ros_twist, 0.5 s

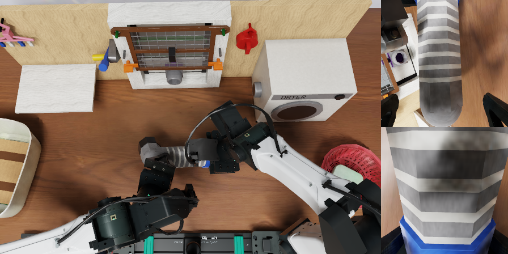R 225 -49 76, 9 35 -93, 99 8 12, 58. L 169 73 153, 71 -19 -68, -64 21 -74, 81. Camera 13 8 914, 33 0 -94, 0 -100 0

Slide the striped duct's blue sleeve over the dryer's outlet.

right_twist: {linear: {x: 0.000, y: 0.000, z: 0.000}, angular: {x: 0.00, y: 0.00, z: 0.00}}
right_gripper: {position: 0.017}
left_twist: {linear: {x: 0.001, y: 0.001, z: 0.001}, angular: {x: 0.00, y: -0.01, z: 0.01}}
left_gripper: {position: 0.081}
